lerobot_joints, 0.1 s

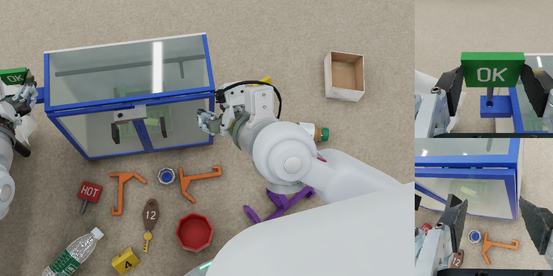R joints -42 61 -13 123 89 -33 72, 461 -35 348, 65 22 -73, 4 -97 -26, 54. L joints 52 -30 -13 -109 -65 24 -19, 599 331 426, 90 -11 -42, -12 -99 0, 56. Camera 103 66 1172, 34 -9 -94, -25 -97 0
{"right_j1.pos": -42.0, "right_j2.pos": 61.2, "right_j3.pos": -13.3, "right_j4.pos": 123.3, "right_j5.pos": 88.8, "right_j6.pos": -32.6, "right_j7.pos": 72.3, "right_grip.pos": 54, "left_j1.pos": 52.5, "left_j2.pos": -30.0, "left_j3.pos": -13.3, "left_j4.pos": -109.3, "left_j5.pos": -65.1, "left_j6.pos": 23.8, "left_j7.pos": -19.1, "left_grip.pos": 55}

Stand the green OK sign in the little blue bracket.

{"right_j1.pos": -41.6, "right_j2.pos": 69.7, "right_j3.pos": -23.6, "right_j4.pos": 117.5, "right_j5.pos": 76.8, "right_j6.pos": -27.9, "right_j7.pos": 78.3, "right_grip.pos": 49, "left_j1.pos": 52.5, "left_j2.pos": -29.8, "left_j3.pos": -13.1, "left_j4.pos": -109.3, "left_j5.pos": -65.4, "left_j6.pos": 23.5, "left_j7.pos": -19.3, "left_grip.pos": 15}
